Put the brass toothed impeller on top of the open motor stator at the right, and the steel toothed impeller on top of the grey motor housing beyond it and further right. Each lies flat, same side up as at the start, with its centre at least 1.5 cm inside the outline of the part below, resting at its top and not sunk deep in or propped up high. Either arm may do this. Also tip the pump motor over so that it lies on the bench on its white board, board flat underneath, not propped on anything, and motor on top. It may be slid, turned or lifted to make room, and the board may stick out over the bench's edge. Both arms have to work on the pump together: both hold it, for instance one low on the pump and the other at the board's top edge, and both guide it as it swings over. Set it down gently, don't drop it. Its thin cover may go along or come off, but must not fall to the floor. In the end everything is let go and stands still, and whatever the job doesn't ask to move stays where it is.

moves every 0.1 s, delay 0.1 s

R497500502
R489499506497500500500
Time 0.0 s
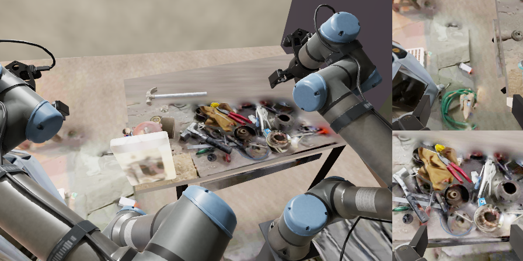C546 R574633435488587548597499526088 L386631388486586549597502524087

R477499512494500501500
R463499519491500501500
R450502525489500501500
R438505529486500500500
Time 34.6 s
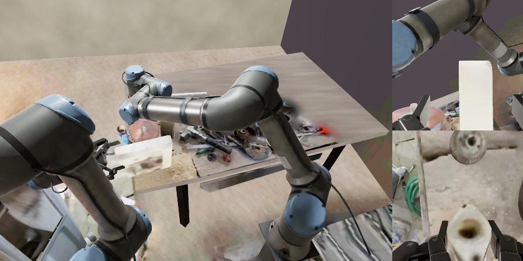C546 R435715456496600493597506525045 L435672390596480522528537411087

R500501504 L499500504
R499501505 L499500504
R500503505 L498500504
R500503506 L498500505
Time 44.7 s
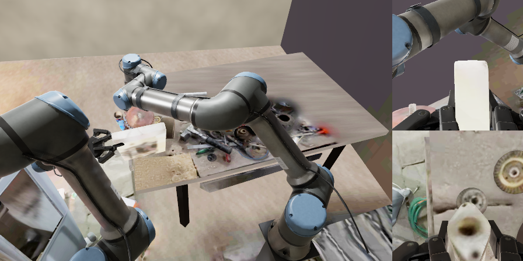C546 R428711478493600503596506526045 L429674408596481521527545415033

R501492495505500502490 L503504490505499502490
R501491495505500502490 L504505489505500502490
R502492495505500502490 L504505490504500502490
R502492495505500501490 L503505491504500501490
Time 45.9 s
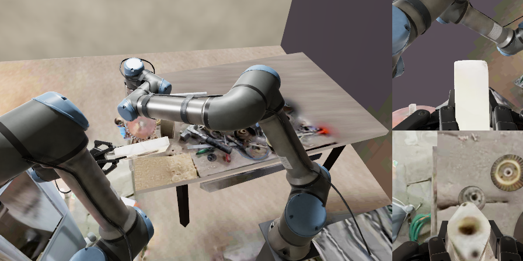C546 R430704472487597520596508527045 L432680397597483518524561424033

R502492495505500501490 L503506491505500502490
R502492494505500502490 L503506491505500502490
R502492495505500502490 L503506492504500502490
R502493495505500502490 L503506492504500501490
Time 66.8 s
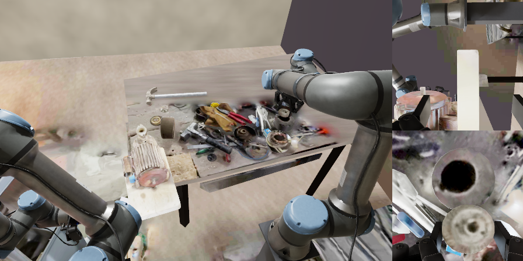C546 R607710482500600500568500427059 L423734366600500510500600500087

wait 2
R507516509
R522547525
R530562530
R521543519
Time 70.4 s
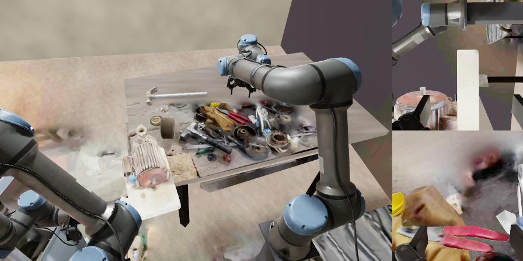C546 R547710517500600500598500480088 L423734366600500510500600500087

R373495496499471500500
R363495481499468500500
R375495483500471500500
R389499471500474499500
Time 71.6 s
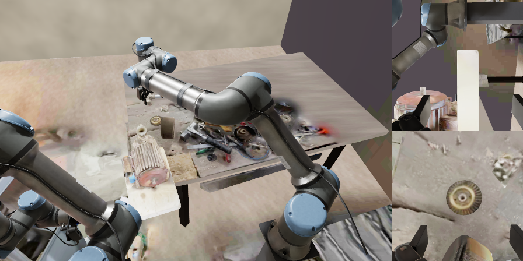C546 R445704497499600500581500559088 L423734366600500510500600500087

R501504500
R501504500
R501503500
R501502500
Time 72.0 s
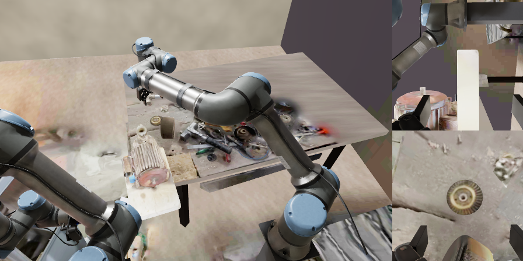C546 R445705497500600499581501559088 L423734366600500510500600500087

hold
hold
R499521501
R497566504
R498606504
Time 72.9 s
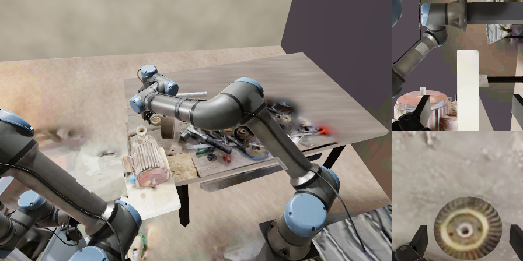C546 R445738497500600499581500559088 L423734366600500510500600500087

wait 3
R499500500
R499502500
R499503500
R500503500
R500502500
R500502499500500500460
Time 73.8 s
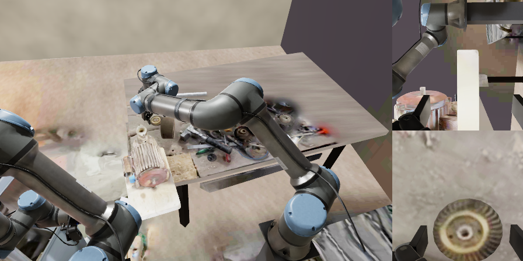C546 R445739498500600499581500559088 L423734366600500510500600500087

R500501500500499500460
R500500500500500500460
R500500500500500500460
R500500499500500500460
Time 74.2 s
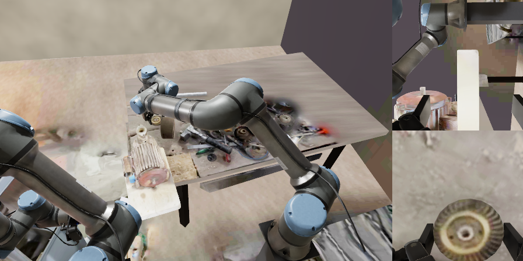C546 R445739498500600499580500559076 L423734366600500510500600500087

R500500500500500500460
hold
hold
hold
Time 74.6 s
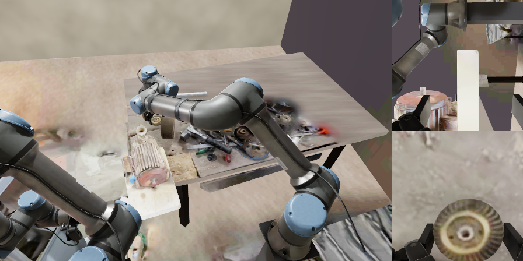C546 R445739497500600499581500559076 L423734366600500510500600500087

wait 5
R499489500
R497463502
R496430503
R497404502
R501406499
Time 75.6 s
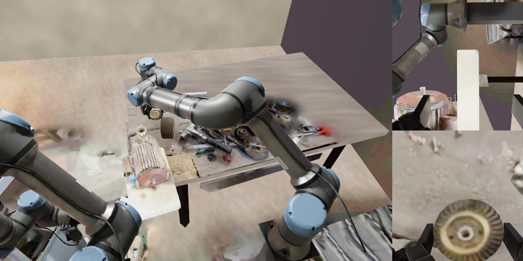C546 R444725498501600499581500559076 L423734366600500510500600500087

R503430497
R502465498
R501488499
R500496500
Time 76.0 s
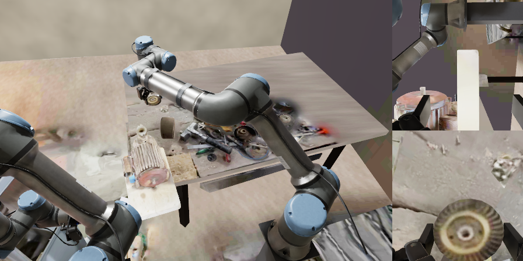C546 R445704497500600499581500559076 L423734366600500510500600500087

R499496500
R499496500
R499496500
R500497500
R500498500
hold
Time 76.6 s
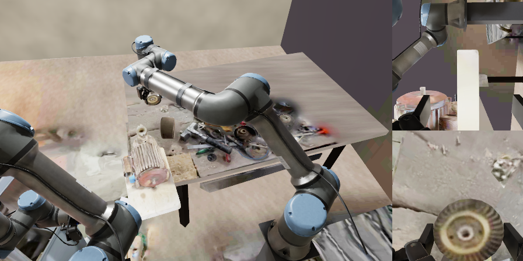C546 R445703497500600499581500559076 L423734366600500510500600500087

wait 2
R504499501
R515497505500502500490
R532495511500505500490
R551492515500508500490
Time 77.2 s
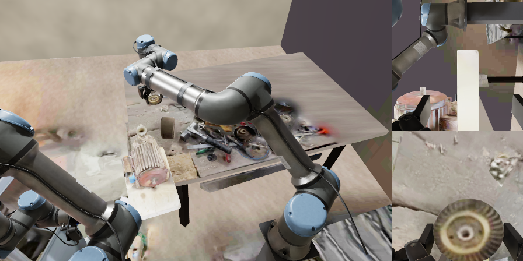C546 R448702498500600499581500558076 L423734366600500510500600500087

R568490517500510500490
R584489515500512500490
R597490512501514500490
R608491505501516500490
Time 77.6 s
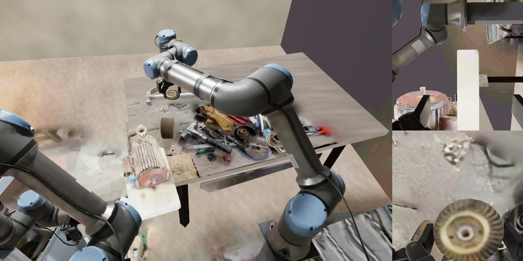C546 R472699504500600499588500547076 L423734366600500510500600500087

R617492498500517500490
R623495487500518500490
R625499476500518500490
R624503464500518500490
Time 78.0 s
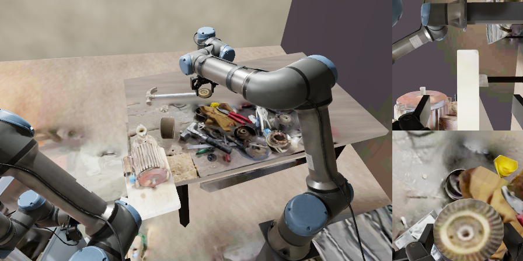C546 R514697502500600499596500528076 L423734366600500510500600500087

R621506455500518500490
R614510445500518500490
R605514438500518500490
R595517434500517500490
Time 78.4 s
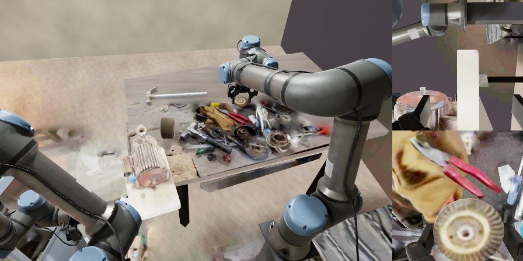C546 R557700485500600500600500506076 L423734366600500510500600500087

R583519434500516500490
R570519436500514500490
R556518442500512500490
R544516450500510500490
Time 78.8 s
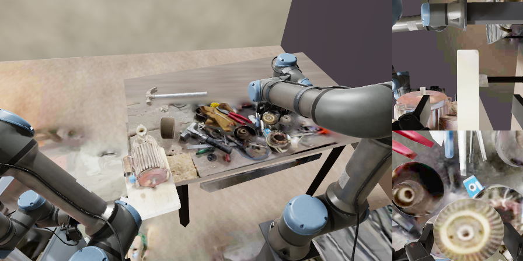C546 R586706461500600500599500487076 L423734366600500510500600500087

R531512462500507500490
R518508477500505500490
R508504490
R502502498
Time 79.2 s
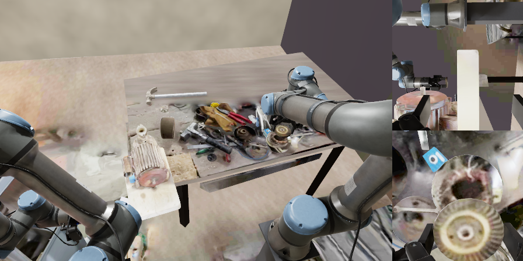C546 R597710449500600500598500479076 L423734366600500510500600500087

hold
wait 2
R502516508
R505547521
R506561524
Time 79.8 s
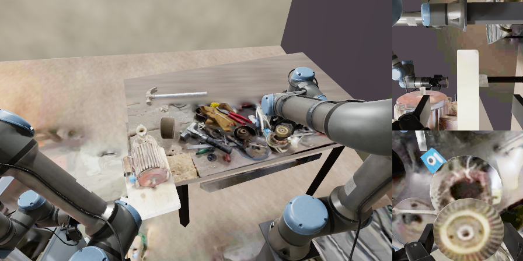C546 R597713450499600500598501478076 L423734366600500510500600500087

R504542515
R502514504
hold
hold
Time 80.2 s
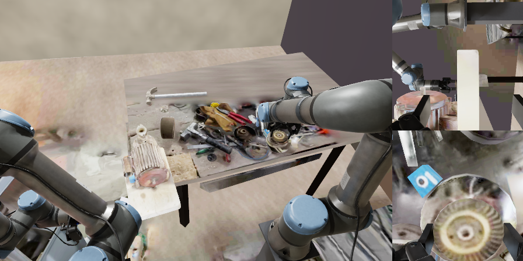C546 R598726455499600500598500478076 L423734366600500510500600500087

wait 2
R500501500500500500514
R500502500500500500512
R500499500500500500512
R500497499500500500507
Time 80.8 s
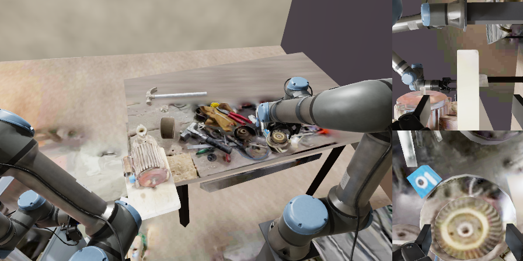C546 R598726455499600500598501478084 L423734366600500510500600500087

R500497499
R500497500
hold
hold
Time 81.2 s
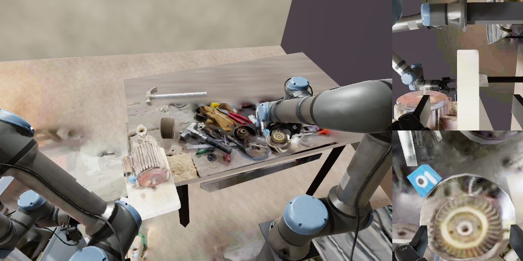C546 R598726455499600500598500478088 L423734366600500510500600500087

R500490502
R499466505
R499435506
R499414503
R500414497
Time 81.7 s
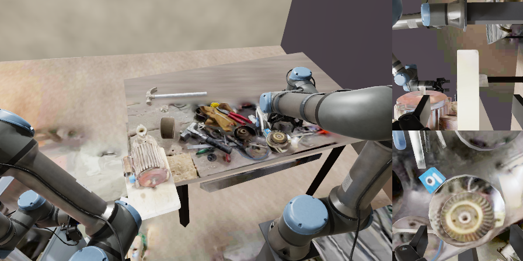C546 R598712457500600500598500478088 L423734366600500510500600500087

R501437494
R500469495
R500492498
hold
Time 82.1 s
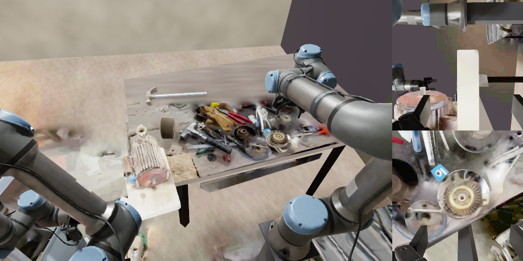C546 R599692455500600500598500478088 L423734366600500510500600500087

hold
hold
hold
hold
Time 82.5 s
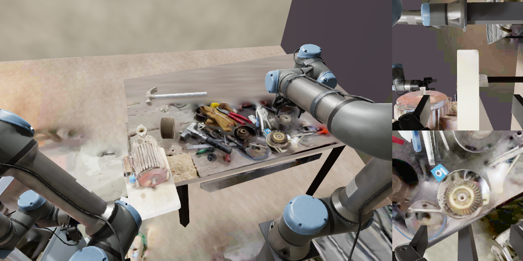C546 R599692455500600500598500478088 L423734366600500510500600500087

hold
hold
hold
hold
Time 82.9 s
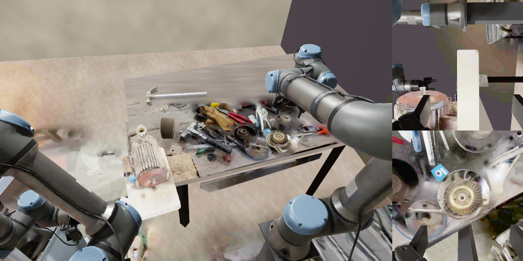C546 R598692455499600500598500478088 L423734366600500510500600500087

hold
hold
hold
hold
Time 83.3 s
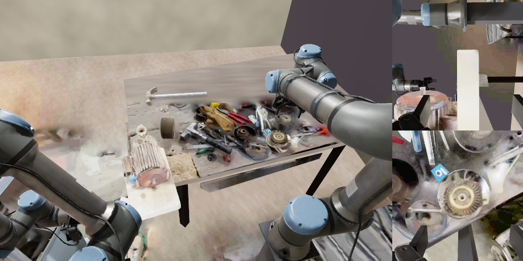C546 R598692455499600500598500478088 L423734366600500510500600500087

done
